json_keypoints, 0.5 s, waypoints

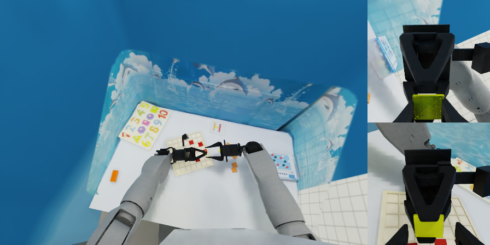R 439 -57 135, 2 97 -23, 95 6 32, 43. L 435 -40 132, -2 -98 22, -34 21 92, 24. Base. Head 0 60. Camera 162 59 913, 50 0 -87, -2 -100 -1
{"right": {"points": [437.2, -173.8, 162.4, 409.3, -59.0, 124.6, 468.7, -55.1, 144.6]}, "left": {"points": [437.1, 77.2, 106.2, 427.5, -35.4, 152.0, 442.5, -44.5, 112.1]}, "base": [0.0, 0.0, 0.000], "head": [0.000, 1.042]}

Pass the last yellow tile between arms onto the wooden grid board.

{"right": {"points": [440.3, -204.9, 184.8, 422.1, -105.6, 112.6, 484.9, -106.9, 123.0]}, "left": {"points": [473.7, 92.4, 118.6, 425.5, -17.8, 136.4, 447.6, -25.6, 105.6]}}
